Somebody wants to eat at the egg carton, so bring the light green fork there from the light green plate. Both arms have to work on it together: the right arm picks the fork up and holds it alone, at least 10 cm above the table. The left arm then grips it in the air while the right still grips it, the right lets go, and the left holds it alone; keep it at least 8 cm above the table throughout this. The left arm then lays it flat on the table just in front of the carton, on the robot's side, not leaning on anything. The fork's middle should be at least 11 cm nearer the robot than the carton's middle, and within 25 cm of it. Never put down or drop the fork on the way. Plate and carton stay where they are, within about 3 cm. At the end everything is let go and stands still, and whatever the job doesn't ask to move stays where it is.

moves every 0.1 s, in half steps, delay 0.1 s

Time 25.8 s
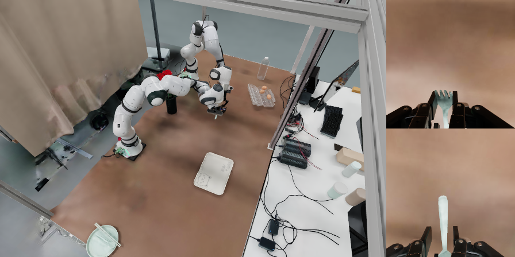C549 R548804557509597525405501530035e437695502 L553807573487590460595500469025e522685688

R472406434500500504511 L540500570504492500490
R463408418500500504505 L558500605504488500490
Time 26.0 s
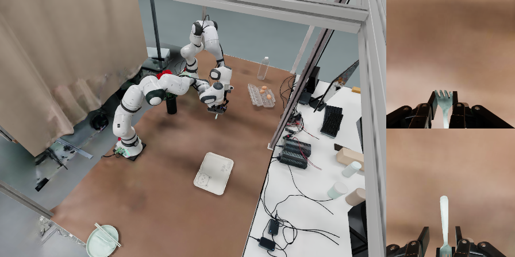C549 R548798554509597524405502530042e435693501 L555807574487591460596501471025e522684689

R455420409502500504508 L573500636504488498490
R451432407504500504500 L577498657506488498490
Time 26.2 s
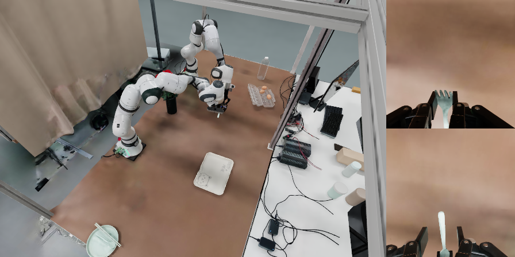C549 R547791548510597523405503530046e431689499 L560808581488591460597501475025e522683692

R454448425506500506506 L577496663506488496490
R461460442506500506500 L573494662506488498490
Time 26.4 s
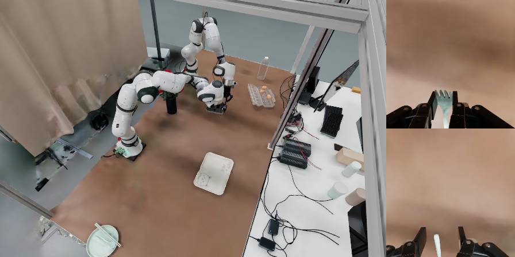C549 R545786540510597522404503529050e427685497 L567808592491591460598501479025e521680696

R472476470506502504500 L569492660506490500490
R480488493506502504500 L567492656506490500490
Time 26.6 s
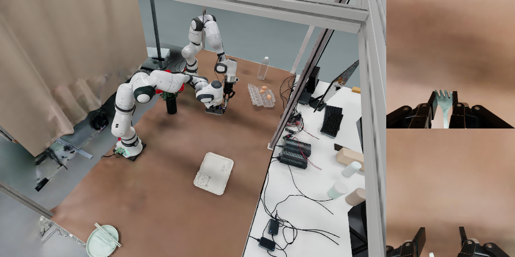C549 R543783535509597522404502529052e424683495 L574808603493592461599500483025e520678701

R486494507506500504500 L570492654504490500490
R491496510506500504500 L570492652504490500490
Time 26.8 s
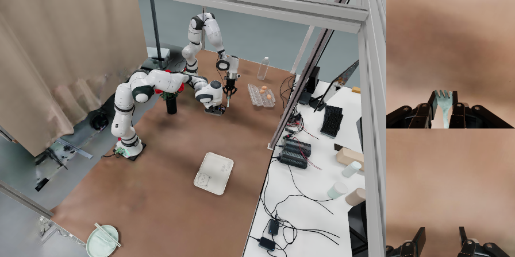C549 R542782533509597522404502529052e423682495 L580808615495592462599500487025e518676705

R493494512506500504500 L568494650504490500490
R495494512506502504500 L568494648504490502490
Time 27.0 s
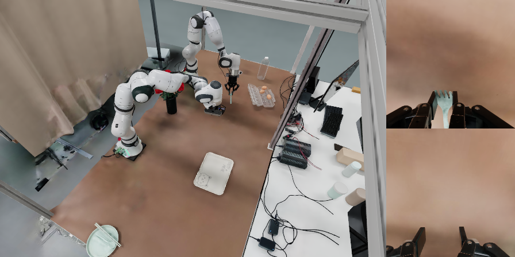C549 R541782534509597522404502529052e422682495 L587808627497593463600500491025e517675708

R496494508506502502500 L568494646504490502490
R498494506 L570494644504492502490
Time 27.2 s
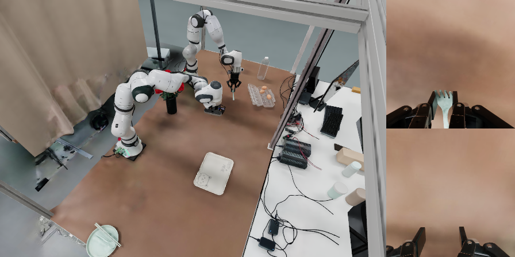C549 R541782534508597524404501530052e422682495 L593808638498593464600500496025e517674711

R500494502 L572496644504492500490
L572500644506492500490
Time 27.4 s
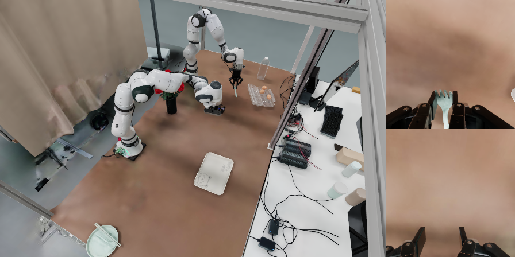C549 R541782535508597525405500530052e422682495 L600807649500593464600500500025e517674714

L568526640506496500490
L565552632
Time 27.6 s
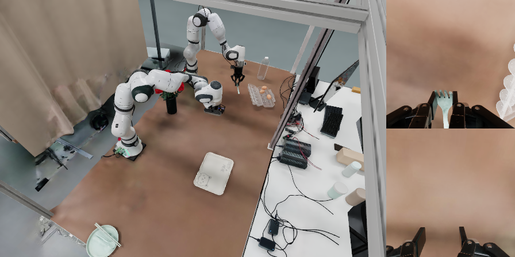C549 R540782535508597525405500530052e422682495 L606808660502594465600500504025e518674716

L549600597
L536644566504506504490
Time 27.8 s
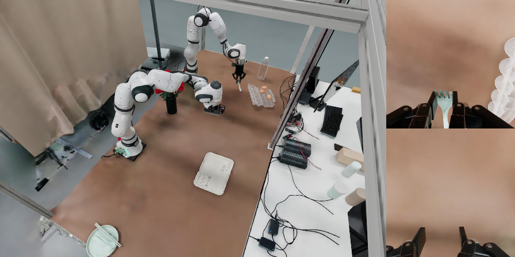C549 R540781535508597525405500530052e422682495 L610809671503594466600499505025e520674718

L527662528502504504490
L524664503
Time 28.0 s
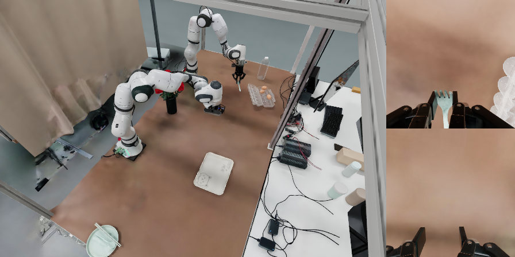C549 R540781535508597525405500530052e422682495 L611818677502594466600500505025e526676717

L525630489
L525596485
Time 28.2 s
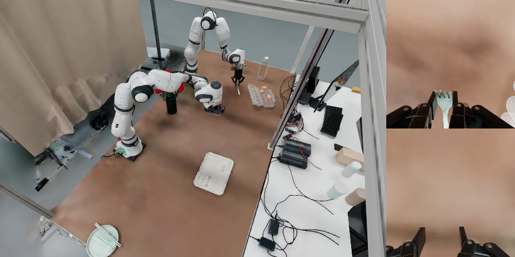C549 R540781535508597525405500530052e422682495 L611829678501594467600501505025e534680715

L527562487
L525542489
